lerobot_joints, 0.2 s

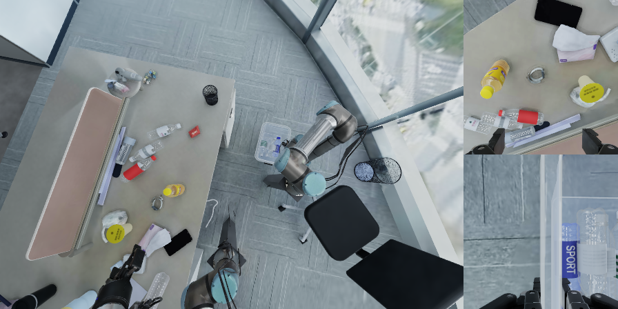R joints 0 8 112 -211 -90 -29, 134 -626 -489, 0 0 -100, 87 49 0, 24. L joints 73 -126 111 -102 -81 -16, 373 370 430, 48 1 -88, -3 100 0, 87. Camera 304 -52 994, 10 -11 -99, -72 -69 0
{"right_j1.pos": 0.1, "right_j2.pos": 8.1, "right_j3.pos": 112.3, "right_j4.pos": -210.6, "right_j5.pos": -90.0, "right_j6.pos": -29.2, "right_grip.pos": 28, "left_j1.pos": 72.8, "left_j2.pos": -126.1, "left_j3.pos": 111.2, "left_j4.pos": -102.1, "left_j5.pos": -81.3, "left_j6.pos": -16.5, "left_grip.pos": 100}

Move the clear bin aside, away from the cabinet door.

{"right_j1.pos": -0.3, "right_j2.pos": 8.5, "right_j3.pos": 111.9, "right_j4.pos": -210.5, "right_j5.pos": -90.0, "right_j6.pos": -29.6, "right_grip.pos": 0, "left_j1.pos": 72.8, "left_j2.pos": -126.1, "left_j3.pos": 111.2, "left_j4.pos": -102.1, "left_j5.pos": -81.3, "left_j6.pos": -16.5, "left_grip.pos": 100}
